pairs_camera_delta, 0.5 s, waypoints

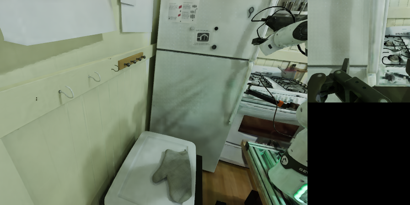R 639 -339 871, 23 -22 95, 96 21 -18, 89. Camera 871, 8 -89 -46

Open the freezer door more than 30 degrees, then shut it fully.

position x=+6 y=+0 z=-4 rotation rx=-0.1 ry=+1.8 rz=-1.0
